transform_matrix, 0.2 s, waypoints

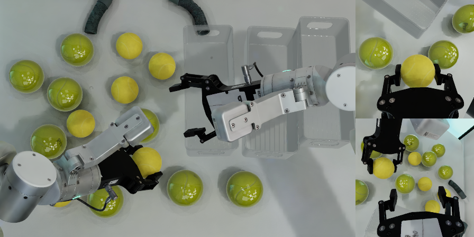R 520 -11 188, 1 86 -51, 82 29 49, 70. L 451 64 93, 28 -56 -78, -81 -58 13, 54. Camera 304 -2 867, 28 1 -96, -1 -100 -1
right matrix: -0.566 0.825 0.005 0.520 0.425 0.286 0.859 -0.011 0.707 0.488 -0.512 0.188; gripper: 0.070
left matrix: 0.524 -0.806 0.276 0.451 -0.594 -0.578 -0.559 0.064 0.610 0.129 -0.782 0.093; gripper: 0.054

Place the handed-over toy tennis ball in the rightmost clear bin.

left matrix: 0.537 -0.828 0.161 0.478 -0.526 -0.478 -0.703 0.062 0.659 0.293 -0.692 0.136; gripper: 0.039
